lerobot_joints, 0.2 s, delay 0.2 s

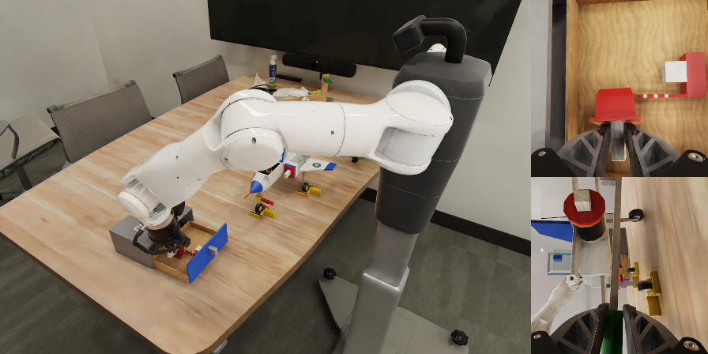R joints -68 -13 4 -72 119 29 77, 274 -300 87, 48 88 -6, -12 0 -99, 14. L joints -11 -50 69 -55 -59 -17 -48, 492 374 50, 8 -25 -96, -100 -4 -7, 10. Camera -65 823 744, 42 -71 -56, -86 -51 0
{"right_j1.pos": -67.5, "right_j2.pos": -12.8, "right_j3.pos": 3.8, "right_j4.pos": -72.2, "right_j5.pos": 119.2, "right_j6.pos": 29.5, "right_j7.pos": 77.5, "right_grip.pos": 17, "left_j1.pos": -11.4, "left_j2.pos": -50.3, "left_j3.pos": 69.2, "left_j4.pos": -54.6, "left_j5.pos": -58.6, "left_j6.pos": -16.8, "left_j7.pos": -47.7, "left_grip.pos": 12}

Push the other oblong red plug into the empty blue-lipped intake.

{"right_j1.pos": -67.5, "right_j2.pos": -12.8, "right_j3.pos": 3.8, "right_j4.pos": -72.2, "right_j5.pos": 119.2, "right_j6.pos": 29.5, "right_j7.pos": 77.5, "right_grip.pos": 0, "left_j1.pos": -12.2, "left_j2.pos": -50.1, "left_j3.pos": 69.4, "left_j4.pos": -55.6, "left_j5.pos": -58.3, "left_j6.pos": -16.6, "left_j7.pos": -47.0, "left_grip.pos": 0}
